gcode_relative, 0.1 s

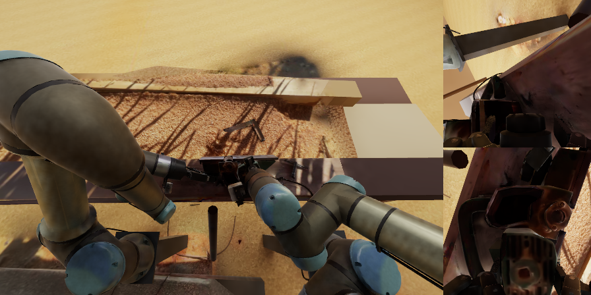R 275 -70 227, 51 1 -86, 81 33 48, 61. L 277 81 144, -6 -84 -53, 44 46 -77, 74. Camera 87 37 834, 42 -1 -91, -1 -100 1

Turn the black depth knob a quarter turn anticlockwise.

T1 G91 G1 X0.0 Y0.0 Z0.0 A0.0 B0.0 C0.0 S21.4
T2 G91 G1 X0.2 Y0.4 Z0.8 A2.7 B0.1 C1.6 S78.4
